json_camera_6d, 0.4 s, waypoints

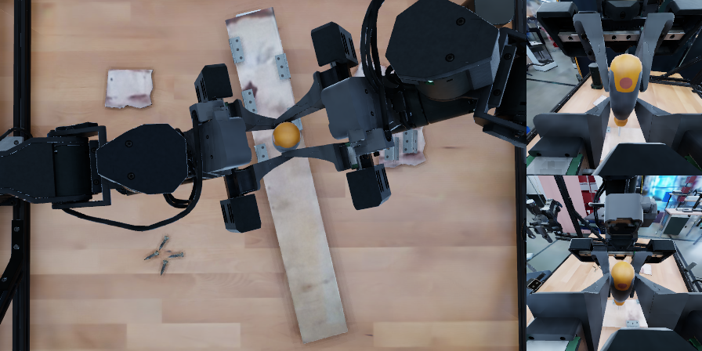R 29 -44 480, -86 22 46, -24 -97 2, 31. L 26 -43 517, 92 -19 34, 22 98 -3, 32. Camera 750, 0 -2 -100
{"right": {"position": [0.029, -0.044, 0.480], "rotation": [-0.455, 0.092, -0.886, -0.239, -0.971, 0.022], "gripper": 0.031}, "left": {"position": [0.026, -0.043, 0.517], "rotation": [0.330, -0.101, -0.939, 0.216, 0.976, -0.029], "gripper": 0.032}}

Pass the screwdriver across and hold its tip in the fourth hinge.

{"right": {"position": [0.029, -0.044, 0.480], "rotation": [-0.445, 0.095, -0.890, -0.245, -0.969, 0.019], "gripper": 0.018}, "left": {"position": [0.026, -0.043, 0.517], "rotation": [0.332, -0.100, -0.938, 0.220, 0.975, -0.026], "gripper": 0.078}}
